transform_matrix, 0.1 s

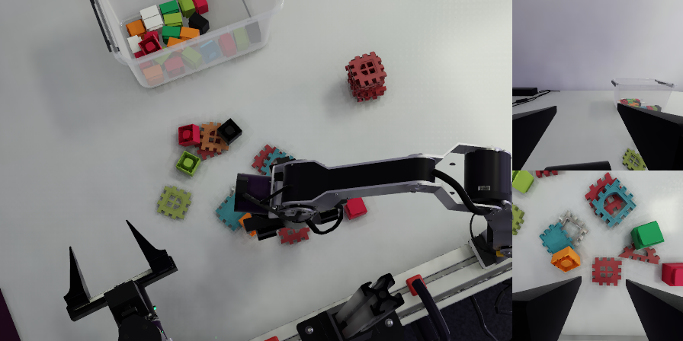R 172 17 49, 1 2 -100, -13 -99 -2, 63. L 239 304 196, 100 5 -7, 5 -100 -2, 88. Camera -57 186 1381, 24 -11 -96, -41 -91 0
right matrix: 0.992 -0.127 0.014 0.172 -0.127 -0.992 0.017 0.017 0.012 -0.019 -1.000 0.049; gripper: 0.063
left matrix: 0.070 0.048 0.996 0.239 -0.013 -0.999 0.049 0.304 0.997 -0.017 -0.069 0.196; gripper: 0.088

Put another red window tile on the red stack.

right matrix: 0.992 -0.126 0.004 0.170 -0.126 -0.992 -0.001 0.013 0.005 0.001 -1.000 0.018; gripper: 0.064
